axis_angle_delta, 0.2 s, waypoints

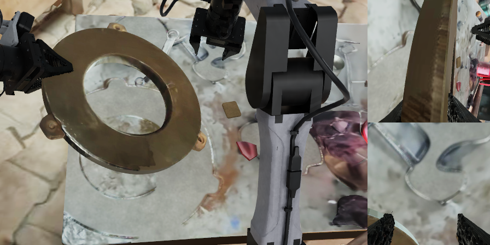R 470 -200 77, 10 -1 -99, -23 -97 -2, 57. L 377 98 116, 32 -77 -56, 1 -58 81, 31. Camera -119 2 719, 53 -16 -83, -9 -99 14

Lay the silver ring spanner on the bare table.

right position: 4.5 3.1 1.7; rotation: 0.15 -0.65 -0.74 14.1; gripper: 5.8
left position: 2.2 0.0 2.0; rotation: 0.08 -0.99 -0.13 8.9; gripper: 0.0
